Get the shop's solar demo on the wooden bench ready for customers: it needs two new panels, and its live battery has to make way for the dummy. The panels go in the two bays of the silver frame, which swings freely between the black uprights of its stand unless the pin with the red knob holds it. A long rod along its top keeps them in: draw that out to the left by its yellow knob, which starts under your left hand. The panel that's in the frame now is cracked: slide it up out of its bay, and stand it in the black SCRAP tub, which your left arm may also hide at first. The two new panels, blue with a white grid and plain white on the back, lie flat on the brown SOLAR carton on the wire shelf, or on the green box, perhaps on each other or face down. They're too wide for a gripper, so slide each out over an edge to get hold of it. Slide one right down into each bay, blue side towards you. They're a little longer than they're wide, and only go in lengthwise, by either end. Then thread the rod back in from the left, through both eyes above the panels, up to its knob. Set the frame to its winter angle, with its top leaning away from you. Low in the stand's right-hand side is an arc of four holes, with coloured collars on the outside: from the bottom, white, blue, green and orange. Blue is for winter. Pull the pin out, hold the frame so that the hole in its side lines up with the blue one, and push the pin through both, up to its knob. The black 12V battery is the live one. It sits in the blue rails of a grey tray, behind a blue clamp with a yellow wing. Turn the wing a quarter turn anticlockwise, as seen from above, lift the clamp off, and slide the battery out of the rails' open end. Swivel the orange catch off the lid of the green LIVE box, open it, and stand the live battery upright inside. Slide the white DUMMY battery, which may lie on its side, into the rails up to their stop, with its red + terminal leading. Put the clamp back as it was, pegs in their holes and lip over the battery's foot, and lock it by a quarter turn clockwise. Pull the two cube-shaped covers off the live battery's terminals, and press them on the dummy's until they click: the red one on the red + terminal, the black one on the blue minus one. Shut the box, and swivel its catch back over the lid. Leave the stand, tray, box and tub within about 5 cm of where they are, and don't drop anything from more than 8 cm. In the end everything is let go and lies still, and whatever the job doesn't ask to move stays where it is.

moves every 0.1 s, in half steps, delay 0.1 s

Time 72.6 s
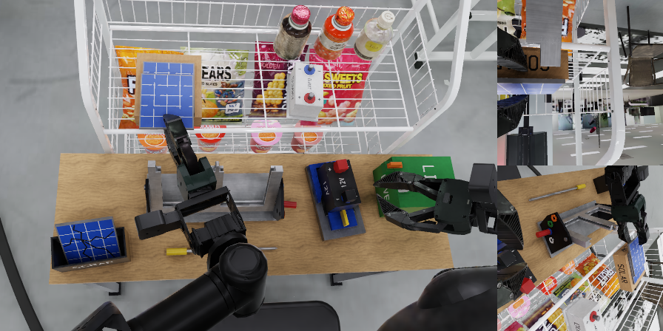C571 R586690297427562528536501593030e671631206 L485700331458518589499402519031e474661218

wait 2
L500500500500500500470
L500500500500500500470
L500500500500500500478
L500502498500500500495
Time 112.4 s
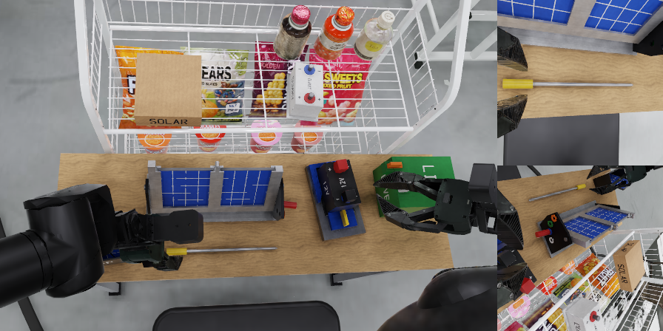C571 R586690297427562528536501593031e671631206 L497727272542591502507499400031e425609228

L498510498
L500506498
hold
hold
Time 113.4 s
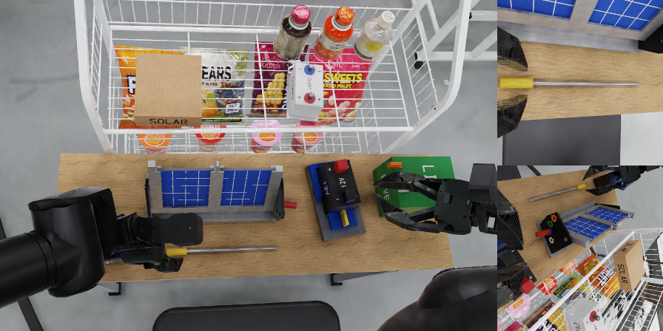C571 R586690297427562528536501593031e671631206 L497732272542591503507499400031e426611230

L498518500
L498510500
L500510500
L500514500
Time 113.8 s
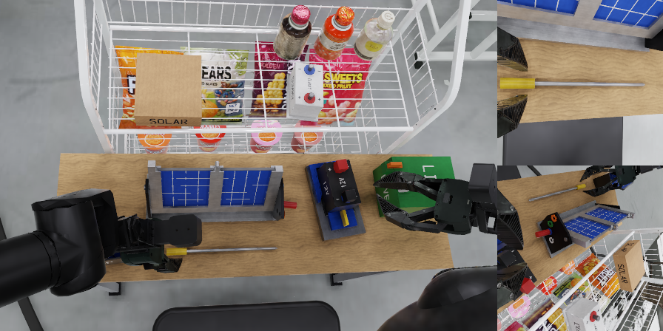C571 R586690297427562528536501593031e671631206 L497735272542591503507499400031e427613231

L498516498
L498514500
L498508500
hold
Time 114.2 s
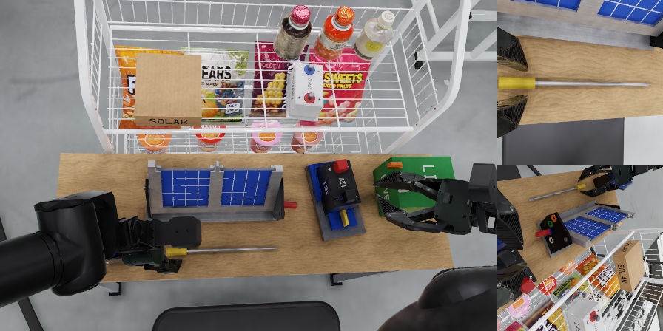C571 R586690297427562528536501593031e671631206 L497738272542591502507499400031e428614232

hold
hold
L500500500500502500469
L500500500500500500469
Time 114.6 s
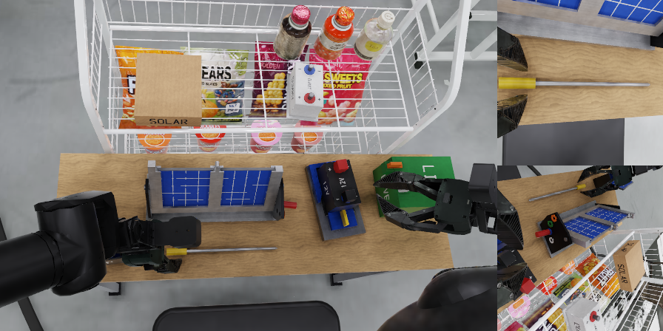C571 R586690297427562528536501593031e671631206 L497738272542591502507499400031e428614232

L500500500500500500477
L500500500500500500489
L500472500500500500488
L498444500500500500488
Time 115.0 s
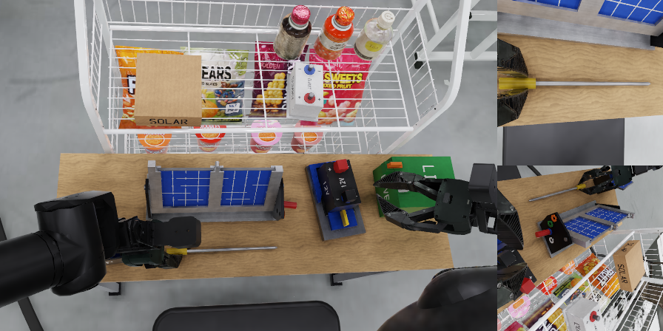C571 R586690297427562528536501593031e671631206 L497738272542591502507499400013e428614232

L495436506
L493442509
L479442506
L469438505
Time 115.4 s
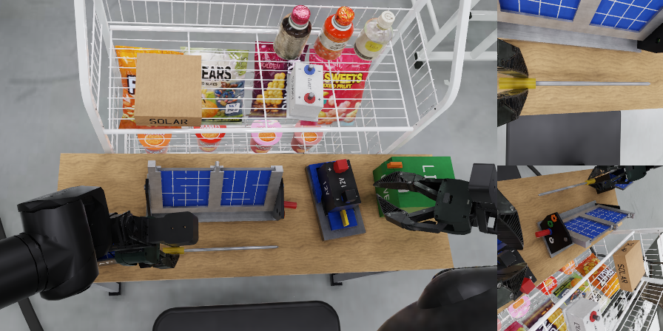C571 R586690297427562528536501593031e671631206 L494726270542591501507498400013e424607225

L451422506
L441408507
L422414519
L413426526
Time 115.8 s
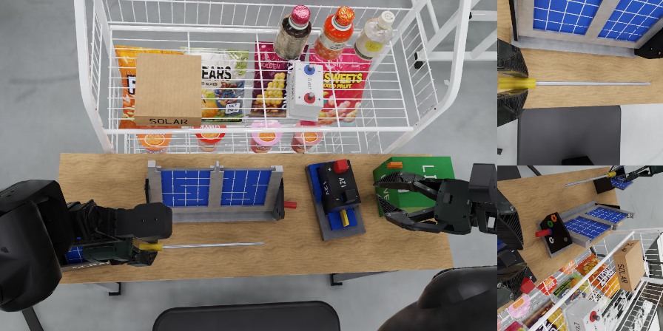C571 R586690297427562528536501593031e671631206 L483711270542591501507498400013e420599214

L413456532
L423480533
L429490530
L448492523
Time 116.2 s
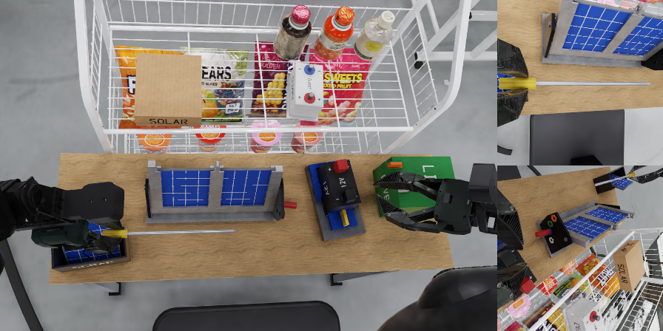C571 R586690297427562528536501593031e671631206 L468703274543591501506498400013e420594207

L448496523502500500490
L439496527
L425498533
L450498526
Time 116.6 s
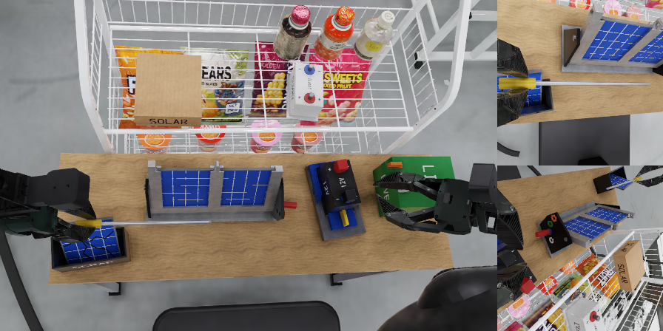C571 R586690297427562528536501593031e671631206 L456703278543590501506499400013e420595208

L450498526
L441496527
L427498534502498498490
L448498523
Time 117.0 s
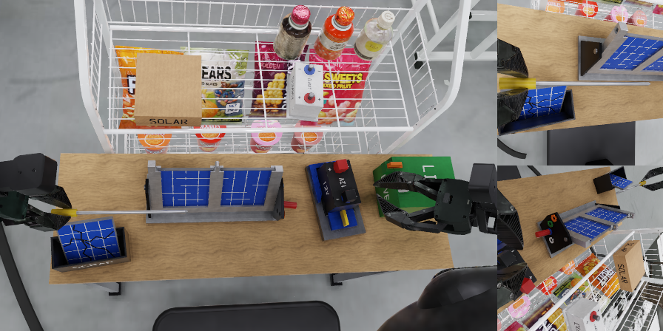C571 R586690297427562528536501593031e671631206 L447703282543590501506499400013e420596211

L446500521
L440500523
L427500528
L448500517
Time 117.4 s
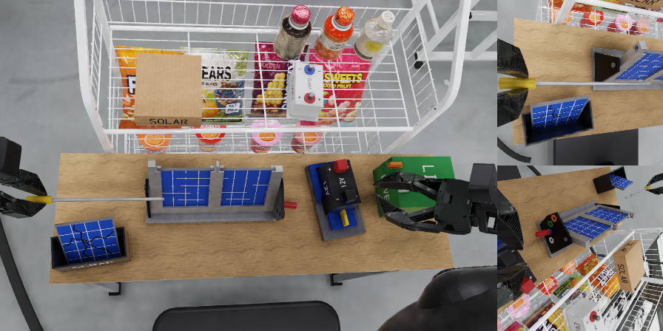C571 R586690297427562528536501593031e671631206 L434702288544590502506499400013e421599218

L450502522
L443502529
L435502532e524524572
L446502521e523520558
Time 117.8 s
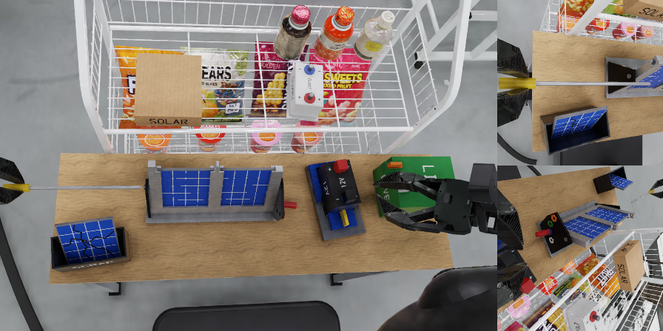C571 R586690297427562528536501593031e671631206 L425702292544590502505499400013e423602225

L466500525
L487500533
L499500532
L504498518
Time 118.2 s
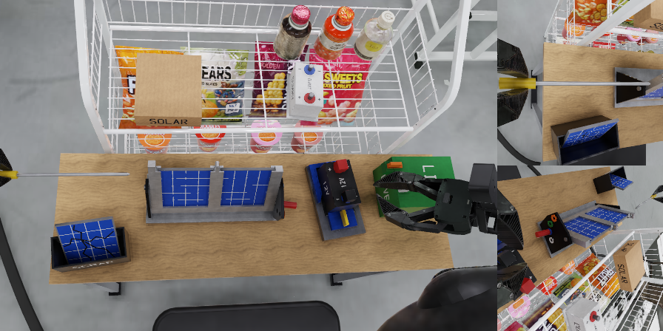C571 R586690297427562528536501593031e671631206 L419703298544590502506499400013e427606236

L511498509
L518498506
L516498505
L514498505
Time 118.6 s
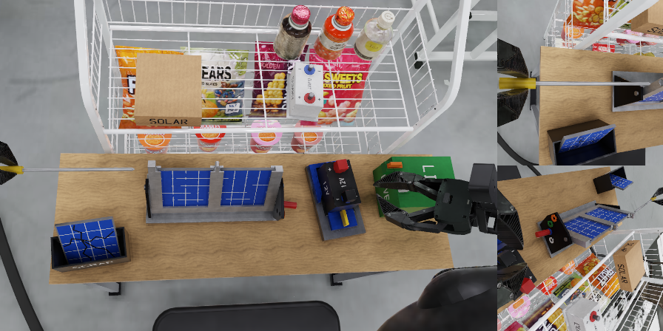C571 R586690297427562528536501593031e671631206 L421703301543590502507499400013e427605237

L514498505
L514498505
L508496503
L502498502
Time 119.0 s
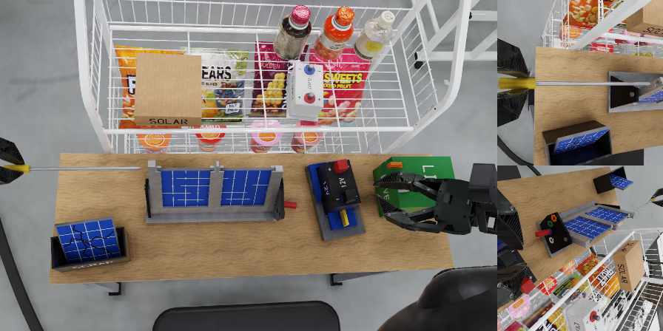C571 R586690297427562528536501593031e671631206 L424703301544590502506499400013e427604236

hold
hold
hold
hold
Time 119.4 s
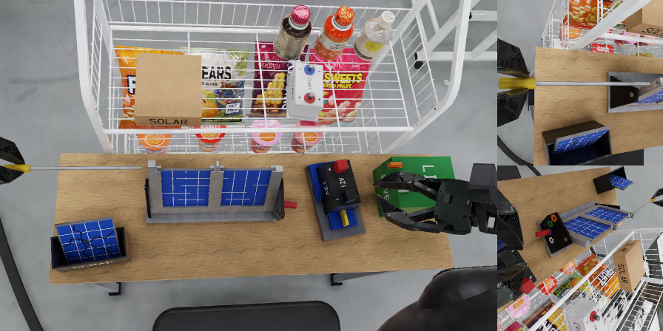C571 R586690297427562528536501593031e671631206 L424703302543590502507499400013e426604236

L506498501
L510498501
L510496501
L508498501
L512498501
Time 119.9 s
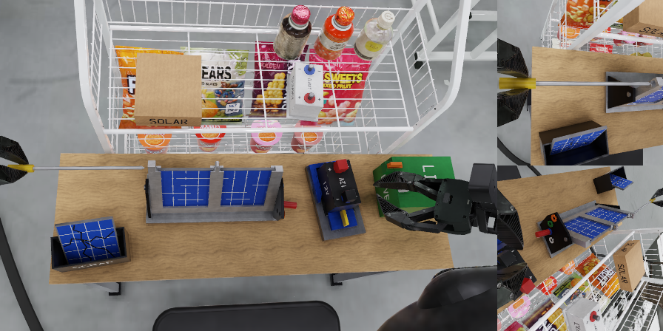C571 R586690297427562528536501593031e671631206 L426702302544590502506499400013e426603235

L516498501
L512498501
L510498501
L510498501
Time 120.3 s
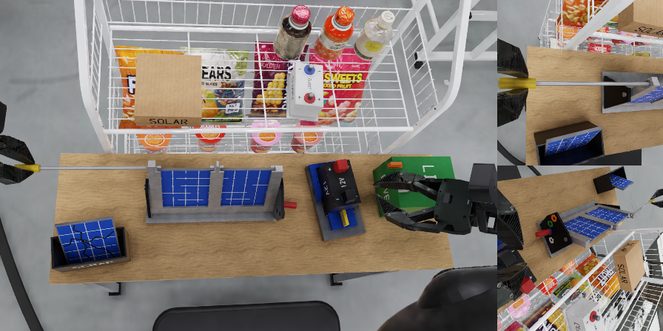C571 R586690297427562528536501593031e671631206 L428702302544590502506499400013e425602233

L512498501
L514498501
L514500501
L512498501
